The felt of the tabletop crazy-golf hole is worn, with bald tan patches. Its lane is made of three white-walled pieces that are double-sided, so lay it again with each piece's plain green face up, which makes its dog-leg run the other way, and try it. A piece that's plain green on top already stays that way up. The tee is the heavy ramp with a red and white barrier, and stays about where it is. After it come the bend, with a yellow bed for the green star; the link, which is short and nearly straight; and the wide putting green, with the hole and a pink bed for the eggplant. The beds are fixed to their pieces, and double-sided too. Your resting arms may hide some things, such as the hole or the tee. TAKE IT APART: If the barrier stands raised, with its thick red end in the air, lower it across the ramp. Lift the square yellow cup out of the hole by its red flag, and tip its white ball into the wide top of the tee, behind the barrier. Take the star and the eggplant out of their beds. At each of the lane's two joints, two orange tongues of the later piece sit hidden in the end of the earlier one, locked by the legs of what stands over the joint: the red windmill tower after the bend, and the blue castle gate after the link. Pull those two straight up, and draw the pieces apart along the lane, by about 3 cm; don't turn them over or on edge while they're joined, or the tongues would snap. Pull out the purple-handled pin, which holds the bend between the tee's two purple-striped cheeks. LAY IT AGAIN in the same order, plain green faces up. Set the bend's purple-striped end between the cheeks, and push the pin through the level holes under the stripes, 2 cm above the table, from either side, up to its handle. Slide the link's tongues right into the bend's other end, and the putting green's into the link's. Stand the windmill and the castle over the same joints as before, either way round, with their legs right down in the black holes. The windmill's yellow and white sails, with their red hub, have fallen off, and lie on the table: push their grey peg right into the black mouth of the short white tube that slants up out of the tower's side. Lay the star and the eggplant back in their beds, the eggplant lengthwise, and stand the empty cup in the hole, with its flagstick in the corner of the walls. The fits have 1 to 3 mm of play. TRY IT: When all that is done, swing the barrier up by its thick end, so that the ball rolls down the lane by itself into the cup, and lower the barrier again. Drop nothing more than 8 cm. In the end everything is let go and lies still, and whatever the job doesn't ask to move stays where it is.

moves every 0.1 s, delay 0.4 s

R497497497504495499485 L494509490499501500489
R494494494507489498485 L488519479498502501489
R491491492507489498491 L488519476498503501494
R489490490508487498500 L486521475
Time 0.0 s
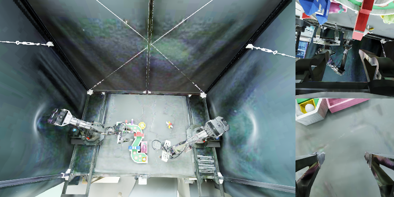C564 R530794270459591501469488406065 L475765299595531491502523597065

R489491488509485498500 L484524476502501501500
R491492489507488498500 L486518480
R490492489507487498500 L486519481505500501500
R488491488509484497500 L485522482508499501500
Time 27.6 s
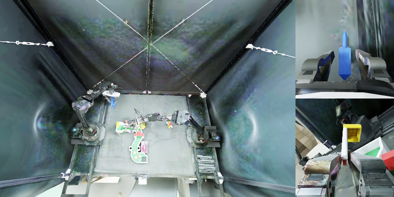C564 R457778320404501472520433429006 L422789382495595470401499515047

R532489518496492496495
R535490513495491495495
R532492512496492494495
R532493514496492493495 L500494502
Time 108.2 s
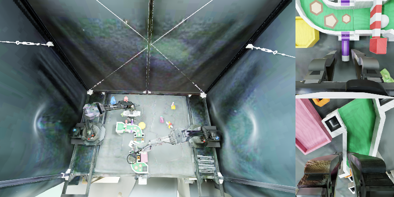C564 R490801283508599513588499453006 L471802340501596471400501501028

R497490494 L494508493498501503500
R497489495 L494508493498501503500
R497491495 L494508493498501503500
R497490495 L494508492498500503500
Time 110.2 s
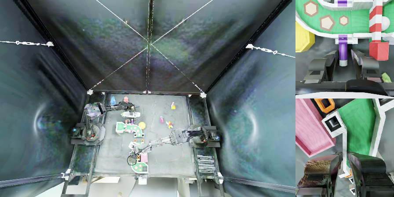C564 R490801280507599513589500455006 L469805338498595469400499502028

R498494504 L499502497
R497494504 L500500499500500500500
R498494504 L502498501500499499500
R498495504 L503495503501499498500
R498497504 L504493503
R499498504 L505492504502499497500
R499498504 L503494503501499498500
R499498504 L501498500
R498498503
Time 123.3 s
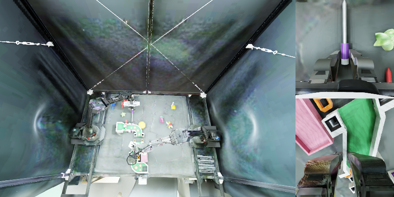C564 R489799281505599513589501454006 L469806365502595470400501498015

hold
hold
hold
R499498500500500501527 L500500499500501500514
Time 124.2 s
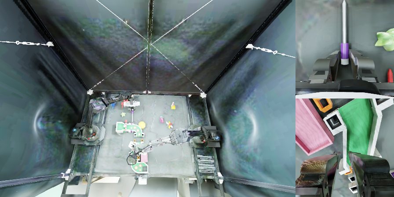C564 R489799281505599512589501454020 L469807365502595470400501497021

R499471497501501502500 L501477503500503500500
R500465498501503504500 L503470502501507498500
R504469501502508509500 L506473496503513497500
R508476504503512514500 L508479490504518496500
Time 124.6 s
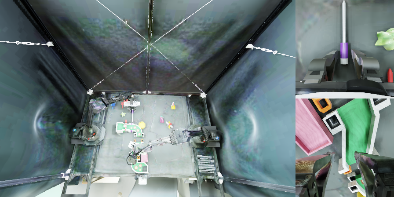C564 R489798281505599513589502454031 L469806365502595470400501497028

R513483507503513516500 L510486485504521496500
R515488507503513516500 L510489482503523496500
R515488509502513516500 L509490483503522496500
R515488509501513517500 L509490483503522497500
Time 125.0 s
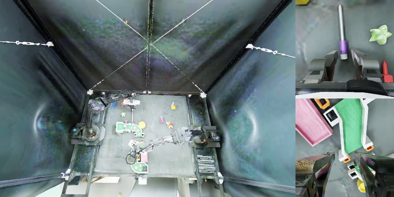C564 R489788282499599514585508447031 L469800366499596471400501507028

R516489510501513517500 L508491483503522497500
R516488509501512517500 L508492482503522497500
R515489510500511517500 L509491483503522496500
R516490510500511517500 L508492483502522497500
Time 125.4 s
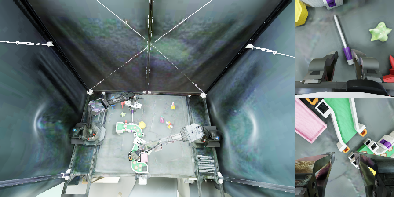C564 R494783286483597519570526433031 L471799361494596474406503533028

R516489511499510518500 L508492483502522497500
R517490512498510518500 L507491483502522497500
R518489512498509518500 L509490483502522497500
R518489512497508518500 L509489483503522497500
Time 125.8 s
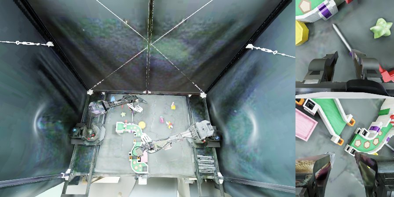C564 R499777290465591524550539423031 L474798356490597479418504557028

R518488515496507518500 L510489483502522496500
R518488517495507518500 L510488483502522496500
R520489519493506517500 L510488483502522497500
R520488519492504517500 L510488483502522497500
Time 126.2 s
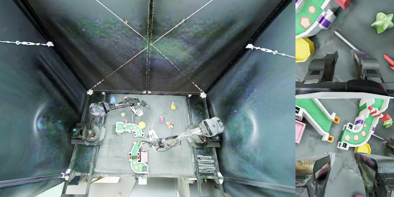C564 R504771295448581527527546415031 L476798351487598483436504576028

R522489521490502516500 L510489482502522497500
R522490520490501516500 L510489483502522497500
R523492519488500515500 L510488483502522497500
R523493517488497514500 L510488483502522497500
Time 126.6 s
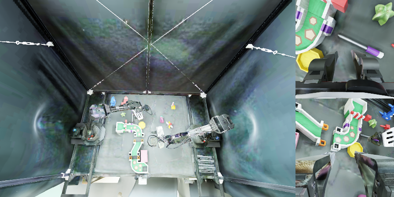C564 R511763300432568526508542410031 L478796346484598488458504591028

R521496516488496514500 L509488482501522497500
R520498516488497515500 L509489482501522498500
R518499513487498515500 L510489483502522498500
R517500511487498515500 L510488483502522498500
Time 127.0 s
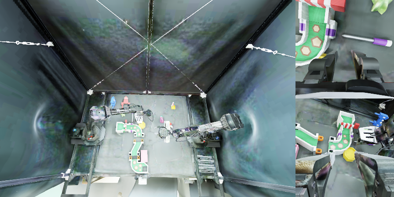C564 R519755307417553518498529404031 L480795341483598494483503599028

R517500509486498514500 L510489482501522498500
R517500508485498514500 L509489482501522498500
R510506504490499507500 L509489482501522498500
R503512501495499501500 L509489481501522498500
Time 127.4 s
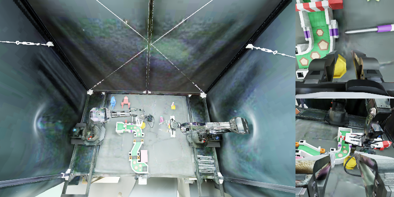C564 R527748312407535508497515401031 L482794336482598500510502599028

R498515498497499497500 L509488482501522498500
R497517499498499496500 L510488481501522499500
R497517500498499495500 L509489482501521499500
R497517499498499495500 L508491483501519499500
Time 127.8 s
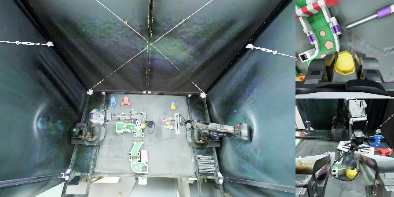C564 R532744315402517504496502400031 L485793331482598506536501593028

R497516501498500495500 L507492486501515499500
R497516501498500495500 L504496491501510499500
R497516501498500495500 L502500494500507499500
R497516501498500495500 L501503495500505499500
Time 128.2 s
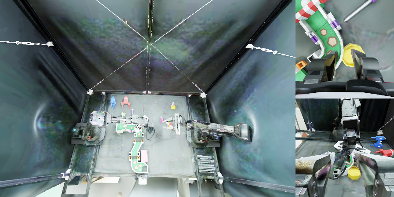C564 R532743314401516503497502400031 L487792326483598511559501581028

R497516501498501495500 L499505494500505500500
R497516501498501495500 L497508492500506501500
R497516501498500495500 L497506493500505501500
R497516499498499496500 L497505494499503501500
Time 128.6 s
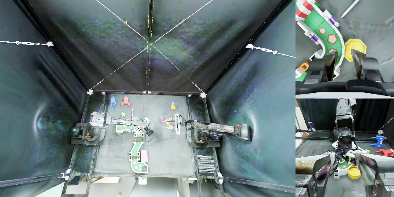C564 R532744314401517503498502400031 L489791324485598514567499574028

R497515499498499496500 L497503496
R497515500498500496500 L497503496
R497516500498500495500 L497503496
R497516500498500495500 L497503496
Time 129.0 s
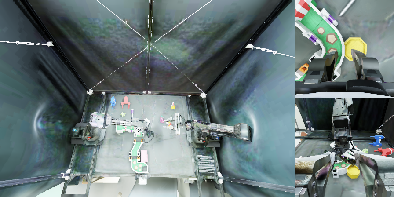C564 R533744315402517504497502400031 L489793323486598516571498571028

R497516500498500495500 L497503496
R497516500498500495500 L497502496
R497515499498499496500 L497502496
R497515499498499496500 L497503496
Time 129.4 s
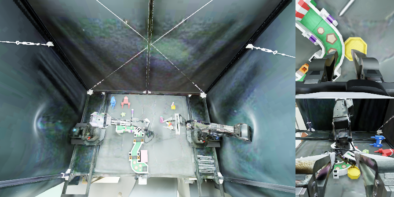C564 R532744315401517504497502400031 L489793323487598516571499570028

R497515500498500496500 L497502496
R497516500498500495500 L497502496
R497517500498500495500 L497502496
R497516500498499495500 L497502497
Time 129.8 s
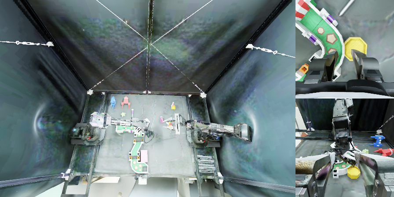C564 R532744315401517504497502400031 L489793323487598516571499570028

R497516499498499495500 L497502496
R497516500498500495500 L497502496
R497516501498500496500 L497503496
R496516501498500496500 L498502497
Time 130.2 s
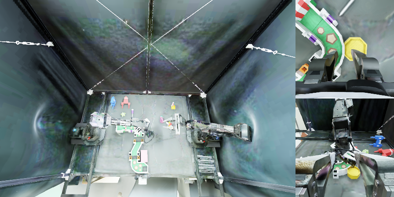C564 R532744315401517504497502400031 L489793323487598516571499570028

R497516501498500495500 L498501497
R497516500498500495500 L499501497
R497517500498500495500
R496516500498500495500
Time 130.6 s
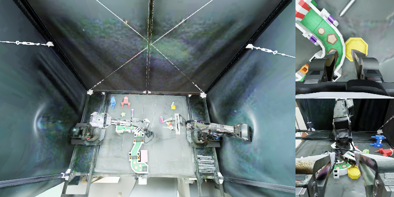C564 R532744315401517503497502400031 L489793323486598515571499570028

R497516500498500495500
R497515501498500495500
R497515500498500496500
R496515500498500496500
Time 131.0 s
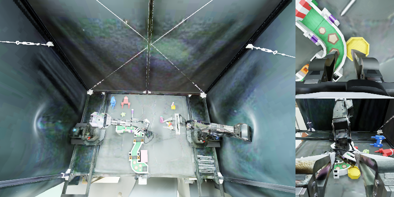C564 R533744315401517503497502400031 L488794322486598515571500570028

R496515500498499496500
R497516499498499495500
R497516499498500495500
R497516501498500495500
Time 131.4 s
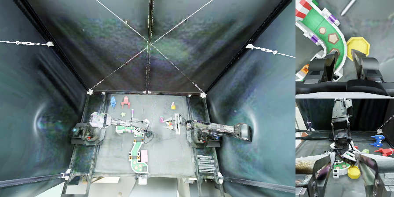C564 R533744315401517504496502400031 L488794322486598515572500570028

R497517500498500495500
R497516500498499495500
R497515500498500495500
R497515500499500496500
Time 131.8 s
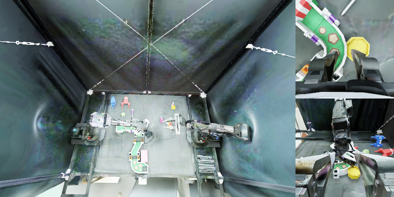C564 R533744315401517504497502400031 L488794322486598515572500570028

R496515500499500496500
R496515499498499496500
R497516498498499495500
R497516499498499495500
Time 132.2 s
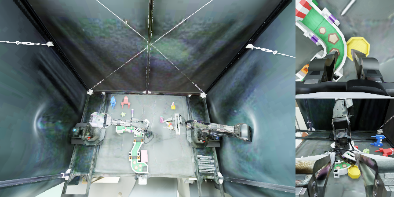C564 R533744315402517503497502400031 L488794322486598515572500570028

R497516500498500495500
R496516500498500495500
R496515500498500496500
R497515499498499496500
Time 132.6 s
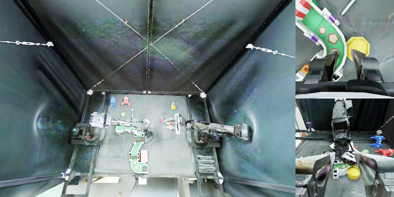C564 R533744315401517504497502400031 L488794322486598515572500570028

R497515499498499495500
R497516499498499495500
R496516500498500495500
R496515501498500496500
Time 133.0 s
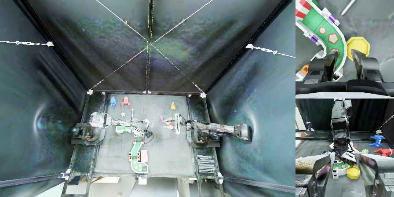C564 R533744315401517504496502400031 L488794322486598515572500570028

R497516500498500495500
R497515500498500496500
R496515500498500495500
R497516500498500495500
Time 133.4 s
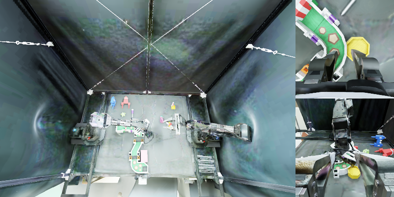C564 R533744315401517503497502400031 L488794322486598515572500570028

R497516499498499495500
R497516499498499495500
R496515499498499496500
R496514500498500496500
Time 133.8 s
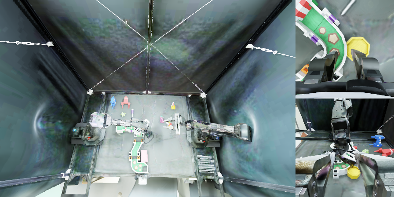C564 R533744315402517504496502400031 L488794322486598515572500570028

R497514500498500496500
R496515500498500495500
R497516500499500495500
R496515500499499496500
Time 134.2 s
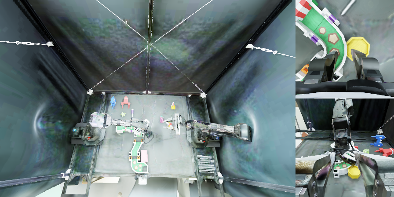C564 R533744315401517503497501400031 L488794322486598515572500570028

R496515499498499496500
R497515499498499496500
R497516499498500495500
R497516500498500495500
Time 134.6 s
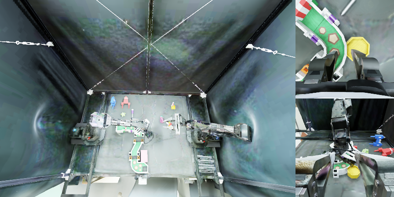C564 R533744315402517504496501400031 L488794322486598515572500570028

R497516500499500495500
R496516499499499495500
R496516499498499495500
R496515499498499496500 L500501503
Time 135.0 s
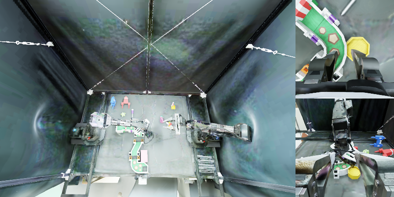C564 R533744315401517504497501400031 L488794322486598515572500570028

R497514500498500496500 L500504505500498499500
R497515500498500496500 L500506506
R497516500498500495500 L499506507500497500500
R497516500498499495500 L497508507
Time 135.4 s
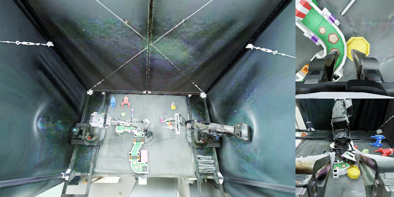C564 R533744315402517504497502400031 L488794322486598515572500570028

R497516499498499495500 L497510506
R496516499498500495500 L497512505
R496515501498500496500 L497513505501499501500
R496515500498500496500 L496512506
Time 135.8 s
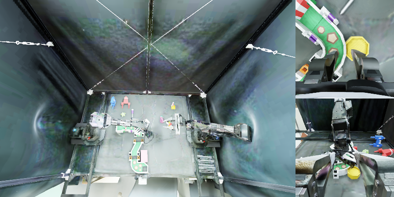C564 R533744315401517504497502400031 L489794322487598515571499570028

R497515499499499496500 L496512505
R497517499498499495500 L497511505
R497516499498499495500 L497509505
R497516500498500495500 L497506504
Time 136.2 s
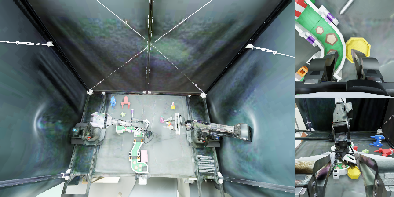C564 R533744315401517504496501400031 L488797323487598515571499570028

R497516500498500495500 L497504504
R497516500498500495500 L497504505
R496516500498500495500 L498503505
R496516500498500495500 L497504505
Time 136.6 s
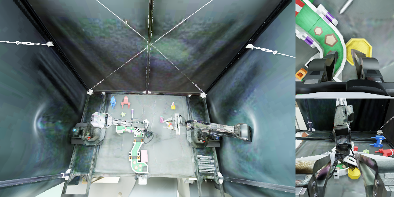C564 R533744315401517503497502400031 L488799323487598515571499570028

R497515500498500496500 L498503505
R496515499499499496500 L498504505
R497515498499499496500 L498504505
R497516499498499495500 L498503505
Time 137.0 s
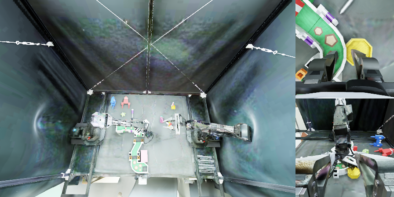C564 R533744315402517504496501400031 L488799323487598515571499570028

R497516499498499495500 L498503505
R497516499498499495500 L498502503
R496515500498500496500 L498502503
R496515500498500496500 L498503502
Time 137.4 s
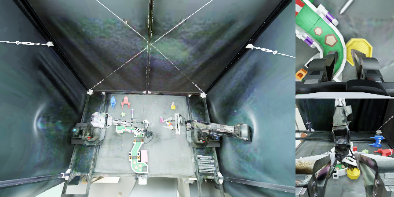C564 R533744315401516504496502400031 L488799323487598515571499570028

R497515500498500495500 L498503502
R497517499498499495500 L499502501
R497516499498499495500 L499501502
R496515500498500496500 L499502502
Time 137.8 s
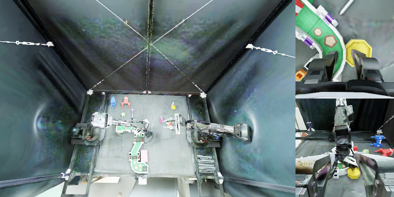C564 R533744315401517504497502400031 L488800323487598515571499571028

R496515500498500496500 L499502502
R497516500498500495500 L499502502
R497517499498499495500 L499501502
R497516499498499495500
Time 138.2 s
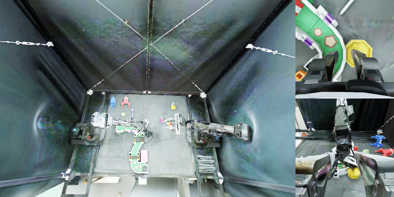C564 R533744315401517503497502400031 L488800323487598515571499571028

R497516499498499495500
R497515499498500495500
R496515500498500496500
R496515500498500496500
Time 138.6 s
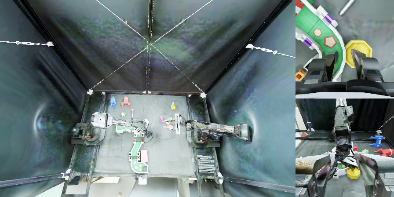C564 R533744315401517504497502400031 L488800324486598515571499571028

R496515499498499496500
R496515499498499495500
R497516498498499495500
R497516499498500495500
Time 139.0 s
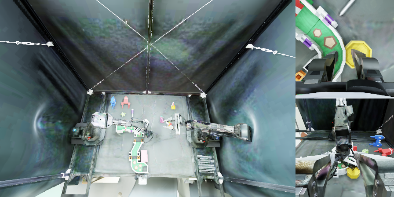C564 R533744315401517504496502400031 L488800324486598515570499571028

R496515500498500495500
R496516499498499495500
R496515498498499496500
R496514499498499496500
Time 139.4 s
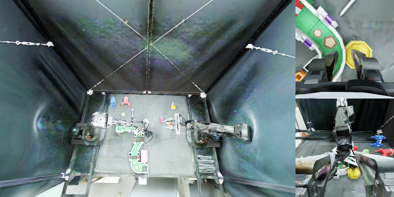C564 R533744315402517504497502400031 L488800324486598515570499571028

R496514499498499496500
R496515499498499496500
R497515499498500496500
R497516500498500495500
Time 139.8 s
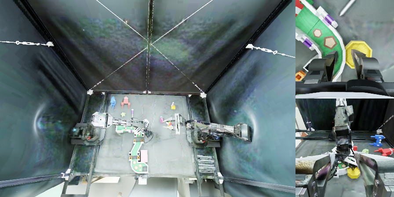C564 R533744315402517504496502400031 L488800324486598515570499571028

R497517500498500495500
R496516499499499495500
R496517499498499495500
R497516499498499495500 L500499500500500500472
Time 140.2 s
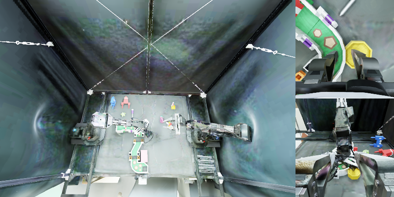C564 R533743315401516504497502400031 L488800324486598515570499571028

R497516500498500495500 L501498500500500499472
R497515500498500495500 L501498500500500499485
R497515500498500495500
R496515500498499496500
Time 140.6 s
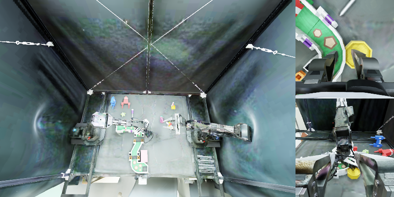C564 R533744315401517503497502400031 L488800324486598515570499571022

R496514499498499496500
R496515499498500496500 L500491499
R496515501498500495500 L501483499
R497516500498500495500 L501470499
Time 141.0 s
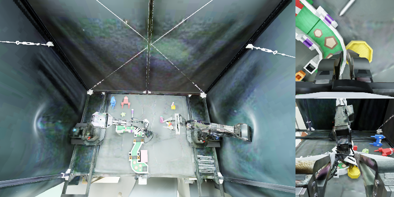C564 R533744315402517504497502400031 L488800324486598515570499571006

R497515500499500495500 L503459499
R496515500498500496500 L504460497500498491496
R496515499498499496500 L505466495500496485496
R496516498498499495500 L506473494500494480496
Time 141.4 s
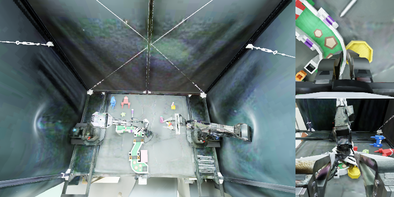C564 R533744315401517504497502400031 L487799324485598515570499571006

R497516499498499495500 L507479494500493479496
R497516500498500495500 L507481494500492479496
R496515500498500496500 L507481493499493479496
R496515500498500496500 L508481492498494478496
